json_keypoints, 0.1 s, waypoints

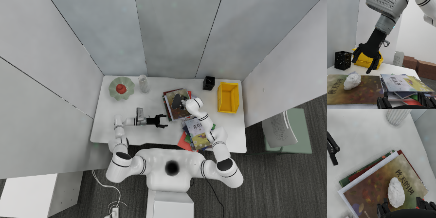R 443 -70 139, 35 13 -93, 91 -26 31, 62. L 303 47 132, 13 -97 -22, -97 -17 16, 62. Camera 16 49 1310, 30 1 -95, 6 -100 0
{"right": {"points": [400.8, -85.2, 250.6, 405.7, -59.1, 126.6, 480.6, -80.3, 152.2]}, "left": {"points": [287.5, 163.5, 158.6, 263.0, 40.6, 138.8, 342.7, 54.2, 125.6]}}

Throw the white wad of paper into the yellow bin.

{"right": {"points": [419.1, -77.4, 197.7, 423.9, -51.2, 73.8, 498.9, -72.5, 99.3]}}
